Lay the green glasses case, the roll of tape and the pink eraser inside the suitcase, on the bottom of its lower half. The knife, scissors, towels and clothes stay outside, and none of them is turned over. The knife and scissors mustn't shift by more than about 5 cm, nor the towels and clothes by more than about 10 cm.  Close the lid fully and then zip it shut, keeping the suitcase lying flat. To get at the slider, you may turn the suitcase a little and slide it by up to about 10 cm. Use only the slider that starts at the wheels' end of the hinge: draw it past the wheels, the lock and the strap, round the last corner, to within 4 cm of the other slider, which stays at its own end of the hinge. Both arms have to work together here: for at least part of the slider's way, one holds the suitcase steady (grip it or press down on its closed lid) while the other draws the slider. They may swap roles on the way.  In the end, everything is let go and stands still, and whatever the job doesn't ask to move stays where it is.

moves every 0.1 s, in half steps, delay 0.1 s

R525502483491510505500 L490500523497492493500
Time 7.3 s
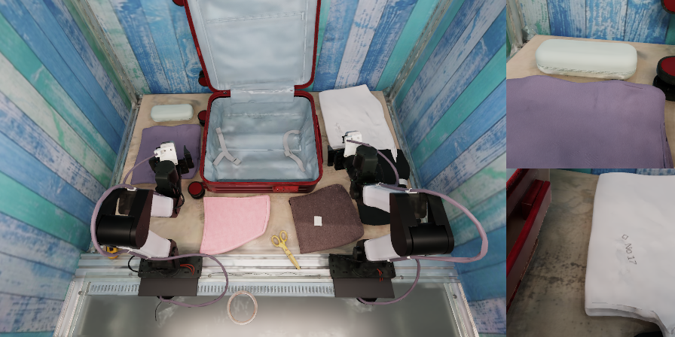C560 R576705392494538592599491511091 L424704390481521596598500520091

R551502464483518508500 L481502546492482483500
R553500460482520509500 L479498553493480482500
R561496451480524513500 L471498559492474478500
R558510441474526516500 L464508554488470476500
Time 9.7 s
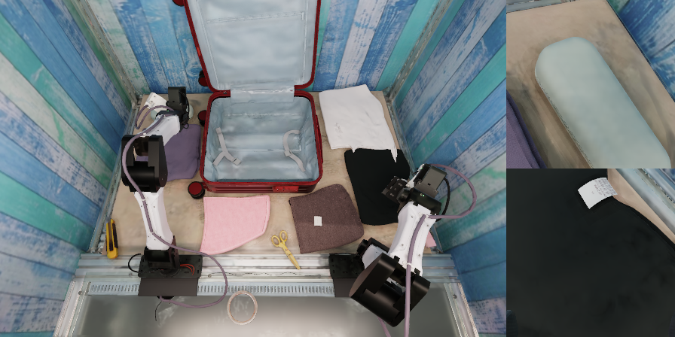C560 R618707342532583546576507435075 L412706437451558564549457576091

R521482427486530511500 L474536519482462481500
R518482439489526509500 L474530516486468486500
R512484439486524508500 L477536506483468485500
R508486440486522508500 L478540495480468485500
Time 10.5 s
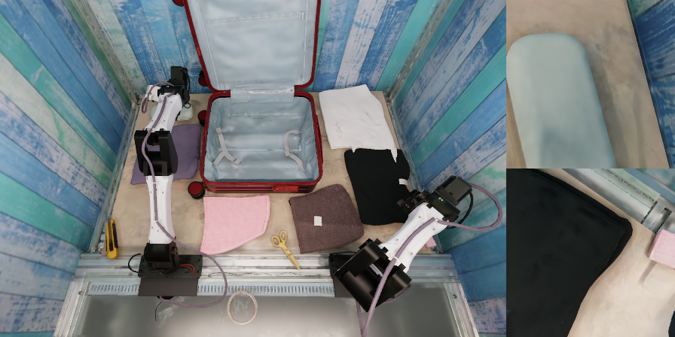C560 R624706326533590528555505417075 L410708448449569550521453586091

R504488461488512504500 L488526476486492501500
R505488465488510502500 L489520483488494502500
R503486469488508502500 L489518486491496502500
R503486469490506503500 L488516489491496502500
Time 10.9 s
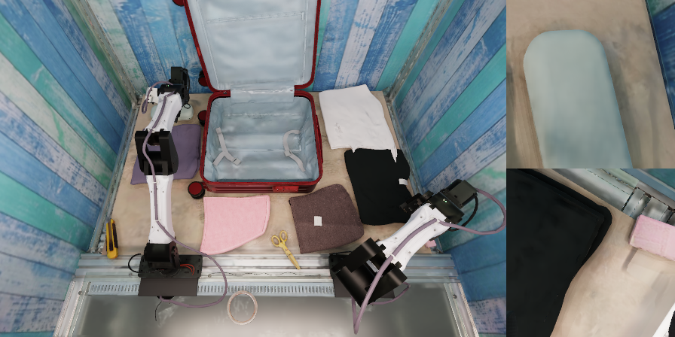C560 R624705322533592523550504413075 L410710446448572547518456588091

R503486469490506503500 L489512493494496502500
R503486469491506502500 L491508495
R500488477491504502500 L495502497
R499488483493502501500 L497494500
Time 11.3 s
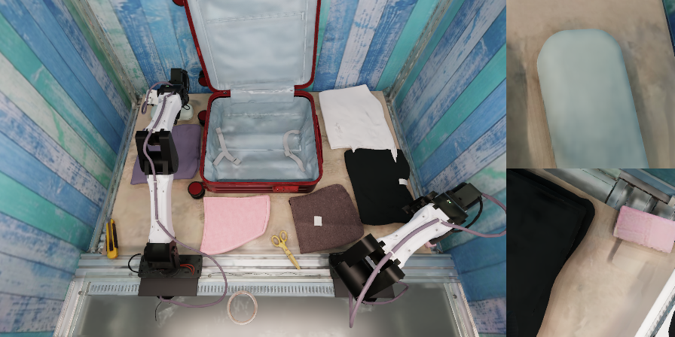C560 R625705319532593519546503411075 L408713444448574543517459590091

R500486487494500499500 L498492501
R501486489 L498494501
R501486489 L500494503
R501486492 L501494502
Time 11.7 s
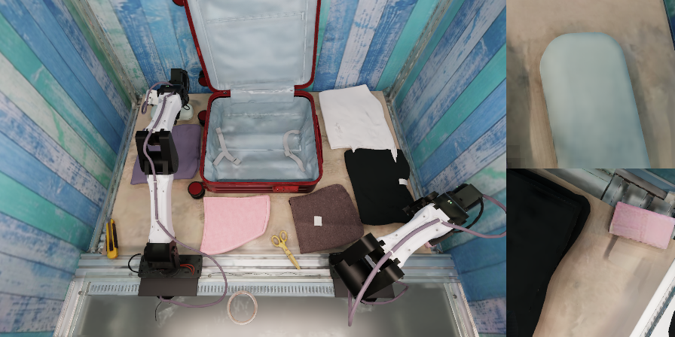C560 R625705318532593519546502411075 L408712444447573543517460590091

R501488492 L501494502
R499494493 L501494502
R499498496 L501494502
L501494502
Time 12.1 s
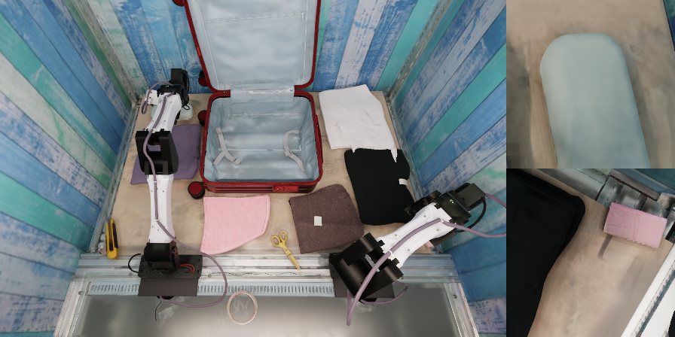C560 R625704317532593517546501411075 L408712444447573543517460590091

L501496502
L501496502
L501496502
L501496502
L501496502
L501496502
L501496502
L501496502
L501496502
L501496502
L501496502
L501496502
L501496502
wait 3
R519518498504510489500 L498518514501502502500
R537536496507522477500 L495538529503504503500
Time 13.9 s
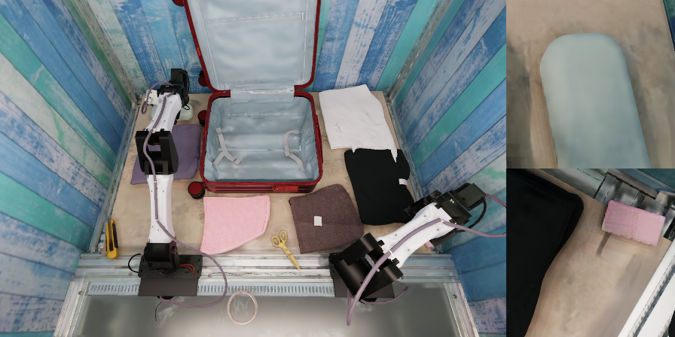C560 R625704317532593517546500411075 L408712444447573543517459590091

R551558493511528468500 L494556538503504503500
R555568489514534463500 L493576542499504506500
R568560492518534455500 L492586535494504505500
R577554494520536451500 L491582528493504503500
